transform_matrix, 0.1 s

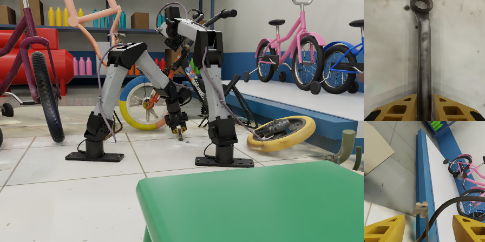R 505 -12 429, 98 -2 -22, 17 -57 81, 44. L 373 -35 20, 52 -13 -85, 15 -96 24, 13. Camera -1040 -187 361, 97 10 -20, 10 -99 1
right matrix: 0.142 0.167 0.976 0.505 0.825 -0.565 -0.024 -0.012 0.547 0.808 -0.218 0.429; gripper: 0.044
left matrix: 0.841 0.155 0.518 0.373 0.255 -0.958 -0.128 -0.035 0.477 0.240 -0.846 0.020; gripper: 0.013

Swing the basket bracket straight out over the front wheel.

right matrix: 0.173 0.182 0.968 0.513 0.847 -0.529 -0.052 -0.015 0.502 0.829 -0.246 0.415
left matrix: 0.849 0.159 0.504 0.370 0.249 -0.961 -0.117 -0.033 0.466 0.225 -0.856 0.012; gripper: 0.000
